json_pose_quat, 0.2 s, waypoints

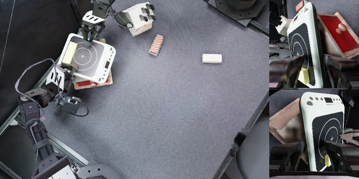R 326 70 151, -20 70 -69, -17 67 73, 41. L 306 183 151, -4 -80 -60, 0 60 -80, 39. Camera -50 319 1172, 14 -19 -97, -81 -59 0
{"right": {"position": [0.326, 0.070, 0.151], "rotation": [0.058, 0.118, -0.911, -0.392], "gripper": 0.041}, "left": {"position": [0.306, 0.183, 0.151], "rotation": [0.019, -0.010, -0.893, 0.450], "gripper": 0.039}}

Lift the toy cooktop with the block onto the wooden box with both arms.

{"right": {"position": [0.327, 0.073, 0.144], "rotation": [0.054, 0.120, -0.906, -0.403], "gripper": 0.036}, "left": {"position": [0.308, 0.178, 0.140], "rotation": [0.017, -0.010, -0.888, 0.459], "gripper": 0.036}}
